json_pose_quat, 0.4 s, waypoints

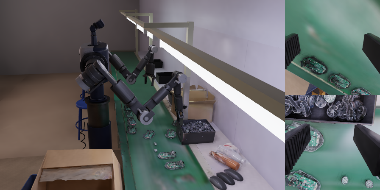R 552 -267 144, 13 2 -99, 0 -100 -2, 55. L 449 407 198, -6 -2 -100, 65 -76 -2, 74. Camera 83 -1769 904, 13 93 -34, 99 -14 0
{"right": {"position": [0.552, -0.267, 0.144], "rotation": [0.010, -0.998, 0.000, -0.067], "gripper": 0.055}, "left": {"position": [0.449, 0.407, 0.198], "rotation": [0.001, -0.938, -0.344, 0.033], "gripper": 0.074}}

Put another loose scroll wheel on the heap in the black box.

{"right": {"position": [0.536, -0.272, 0.156], "rotation": [0.009, -0.998, 0.001, -0.066], "gripper": 0.057}, "left": {"position": [0.449, 0.407, 0.197]}}
